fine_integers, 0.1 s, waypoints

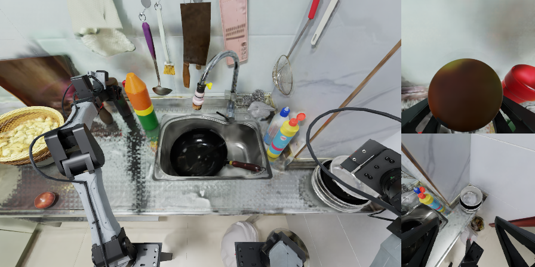R 128 -382 383, 48 -61 -64, -79 -62 0, 97. L 671 421 174, 93 -6 -37, -6 -100 1, 68. Camera 2 -18 695, 60 1 -80, 0 -100 -2
12800,-38173,38312,22903,-11178,10826,9706,67130,42128,17419,25692,-750,17333,6850

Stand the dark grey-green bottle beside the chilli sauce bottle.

12800,-38254,38255,22929,-11119,10840,9772,67326,41127,21419,25122,-1100,18418,4569
